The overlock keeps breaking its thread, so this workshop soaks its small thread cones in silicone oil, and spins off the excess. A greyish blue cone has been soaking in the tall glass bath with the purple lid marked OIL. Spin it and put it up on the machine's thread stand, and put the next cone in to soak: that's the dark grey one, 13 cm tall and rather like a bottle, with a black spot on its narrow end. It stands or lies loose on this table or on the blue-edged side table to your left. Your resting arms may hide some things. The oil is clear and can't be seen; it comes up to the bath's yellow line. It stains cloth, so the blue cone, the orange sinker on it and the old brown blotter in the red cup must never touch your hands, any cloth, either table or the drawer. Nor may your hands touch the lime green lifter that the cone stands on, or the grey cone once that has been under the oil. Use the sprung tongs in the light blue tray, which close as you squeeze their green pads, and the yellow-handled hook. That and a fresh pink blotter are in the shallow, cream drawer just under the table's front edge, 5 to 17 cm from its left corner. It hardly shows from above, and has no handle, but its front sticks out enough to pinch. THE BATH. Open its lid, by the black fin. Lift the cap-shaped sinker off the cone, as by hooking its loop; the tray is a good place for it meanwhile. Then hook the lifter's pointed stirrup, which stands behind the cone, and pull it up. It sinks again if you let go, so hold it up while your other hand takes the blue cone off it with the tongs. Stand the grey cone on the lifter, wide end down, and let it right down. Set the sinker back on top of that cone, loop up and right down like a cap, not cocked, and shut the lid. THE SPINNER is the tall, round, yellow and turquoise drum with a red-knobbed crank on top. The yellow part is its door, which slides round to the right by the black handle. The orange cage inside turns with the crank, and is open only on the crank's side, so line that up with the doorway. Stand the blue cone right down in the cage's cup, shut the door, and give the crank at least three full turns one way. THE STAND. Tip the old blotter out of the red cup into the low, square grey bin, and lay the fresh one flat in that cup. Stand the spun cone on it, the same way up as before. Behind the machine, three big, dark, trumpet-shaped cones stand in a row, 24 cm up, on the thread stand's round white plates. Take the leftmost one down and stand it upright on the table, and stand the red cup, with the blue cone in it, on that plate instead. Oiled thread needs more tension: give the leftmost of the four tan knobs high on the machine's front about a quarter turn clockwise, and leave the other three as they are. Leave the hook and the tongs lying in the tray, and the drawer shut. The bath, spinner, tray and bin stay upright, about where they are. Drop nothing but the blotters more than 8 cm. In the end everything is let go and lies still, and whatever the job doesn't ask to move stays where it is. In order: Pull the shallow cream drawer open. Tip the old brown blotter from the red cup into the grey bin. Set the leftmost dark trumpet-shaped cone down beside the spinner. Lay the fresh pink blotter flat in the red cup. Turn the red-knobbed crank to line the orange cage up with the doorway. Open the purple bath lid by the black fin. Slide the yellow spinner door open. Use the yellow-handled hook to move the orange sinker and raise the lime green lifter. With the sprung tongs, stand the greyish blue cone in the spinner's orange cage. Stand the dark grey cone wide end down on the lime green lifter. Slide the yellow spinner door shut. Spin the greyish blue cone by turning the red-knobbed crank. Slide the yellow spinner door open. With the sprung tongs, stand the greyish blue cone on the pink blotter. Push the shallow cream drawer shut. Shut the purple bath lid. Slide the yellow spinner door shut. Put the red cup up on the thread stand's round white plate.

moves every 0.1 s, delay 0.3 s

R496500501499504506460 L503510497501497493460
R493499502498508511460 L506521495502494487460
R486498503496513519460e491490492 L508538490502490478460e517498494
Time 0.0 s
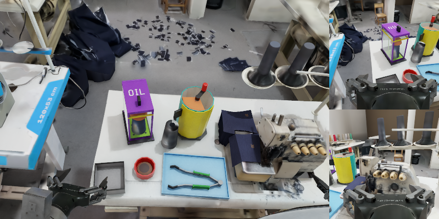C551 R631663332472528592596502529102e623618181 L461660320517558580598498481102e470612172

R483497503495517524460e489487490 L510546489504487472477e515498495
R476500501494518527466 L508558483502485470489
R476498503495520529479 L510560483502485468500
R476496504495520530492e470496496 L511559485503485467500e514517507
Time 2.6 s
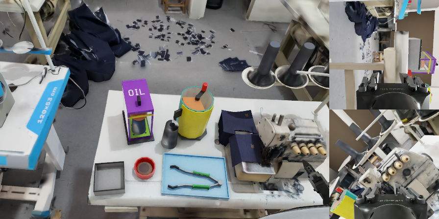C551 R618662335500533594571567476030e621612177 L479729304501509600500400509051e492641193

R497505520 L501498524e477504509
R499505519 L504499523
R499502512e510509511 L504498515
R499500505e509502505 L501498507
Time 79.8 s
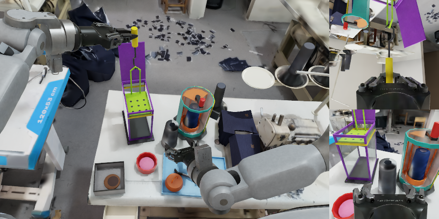C551 R523692367473553580595500533076e627617325 L486609405576530558439501579018e417600272

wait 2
R497506509
R495511517
R493514521
R493514521e495511494
R493514521e495513493
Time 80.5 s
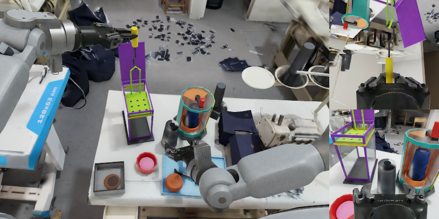C551 R523693370473553580595500532076e626617324 L486609405576530558439501579018e417600272

R494515520
R496508512
R499503504
R499501499
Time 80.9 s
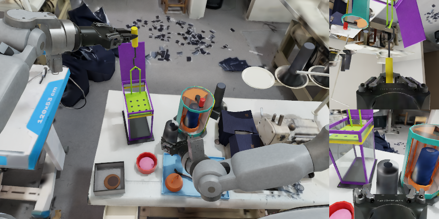C551 R520699379473553580595500532076e624620323 L486609405576530558439501579018e417600272

R498501498
R498501498
R498501499
hold
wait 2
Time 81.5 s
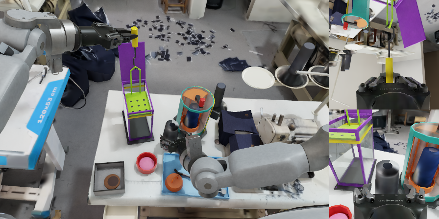C551 R519700381473553580595500532076e622621323 L486609405576530558439501579018e417600272

R500500499500500500460
R500500500500500500460
R500500500500500500460
R500500500500500500460
R500500500500500500460
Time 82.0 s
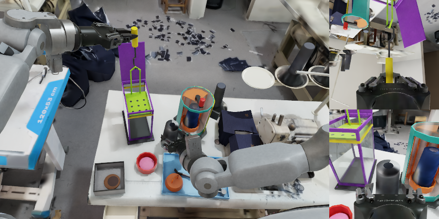C551 R519700381473553580595500532062e622621323 L486609405576530558439501579018e417600272

R500500500500500500460
R500492500
R500484500
R500474502
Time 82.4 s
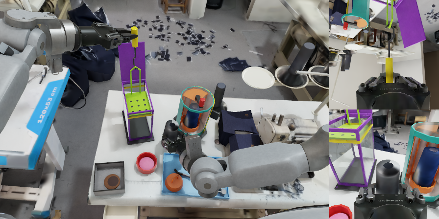C551 R519700381473553580595500532056e622621323 L486609405576530558439501579018e417600272

R500470502
R499468501501498501490e513496499
R499468501e515496497
R499465500500496501490
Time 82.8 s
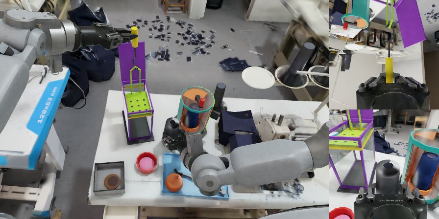C551 R519694380473554580595499532056e624619324 L486609405576530558439501579018e417600272

R496459498500494500490
R496452501501493501490
R495452499501492501490e519484501
R496452499501492501490e520486499
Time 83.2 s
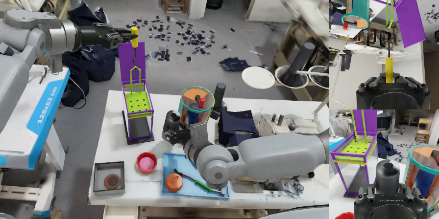C551 R518682379469554578593500537056e629615325 L486609405576530558439501579018e417600272

R496452498501493501490
R493451501501492501490
R490451502501491501490
R482460511502492501490e501487505
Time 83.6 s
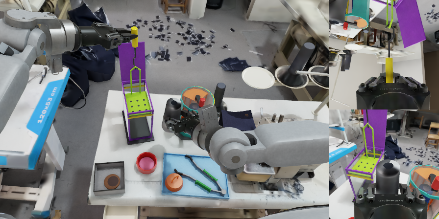C551 R517664378460554574588500547056e636608326 L486609405576530558439501579018e417600272

R472470517502492501490e490493507
R463486525501493501490
R458496531501493500490
R453503536501493500490
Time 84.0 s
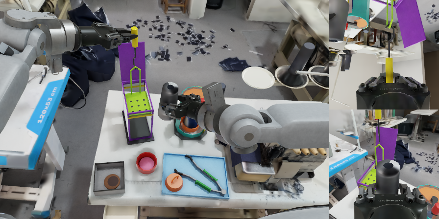C551 R510649379451554568581500559056e638600328 L486609405576530558439501579018e417600272

R450503540501494500490e456503512
R472502527501497499490e472504506
R493500512
R502500504
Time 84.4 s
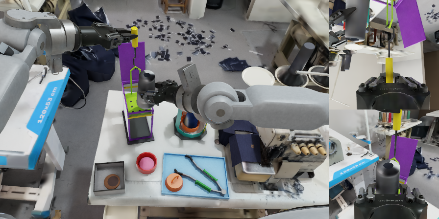C551 R491648389442554562573500568056e626599333 L486609405576530558439501579018e417600272

hold
hold
hold
hold
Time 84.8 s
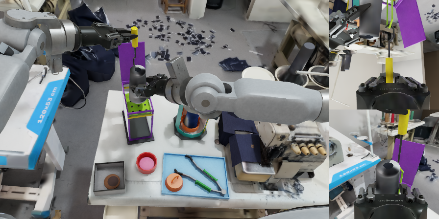C551 R486648394442554561572500569056e620600334 L486609405576530558439501579018e417600272

R501508501
R501516501
R501524499
R500523499
R499518499
R500512499
R499509499
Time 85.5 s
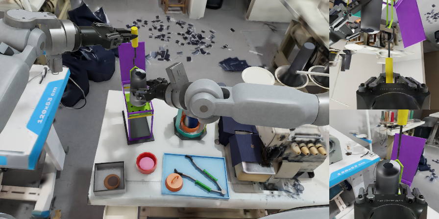C551 R486654394442553561572500569056e620602334 L486609405576530558439501579018e417600272

R499509499
R499506499e499508497
R500502499e500506498
hold
